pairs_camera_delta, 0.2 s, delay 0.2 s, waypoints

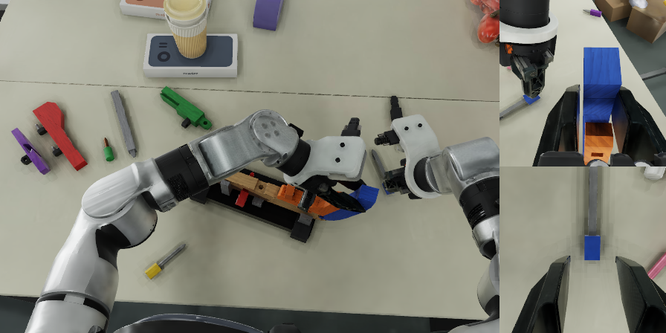R 241 24 687, -10 11 99, 96 -23 13, 31. L 154 46 572, 82 49 31, -36 85 -38, 20. Camera 683, 0 -41 -91

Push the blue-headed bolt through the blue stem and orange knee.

R: position x=+0 y=+3 z=+17 rotation rx=+0.0 ry=-0.1 rz=-0.2 grip=+2 | L: position x=+0 y=+0 z=+0 rotation rx=+0.0 ry=+0.1 rz=+0.0 grip=-13
